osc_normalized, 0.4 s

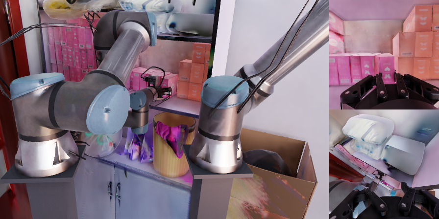R 377 -163 450, 52 1 -85, -2 -100 -3, 88. L 627 -155 51, 86 -51 -5, -51 -86 0, 36. Camera -564 -3 373, 93 -12 -35, -11 -99 5

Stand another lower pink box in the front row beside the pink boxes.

[0.000, 0.000, 0.000, 0.000, 0.000, 0.000, -1.00, -0.026, 0.015, 0.049, 0.000, 0.000, 0.000, 1.00]
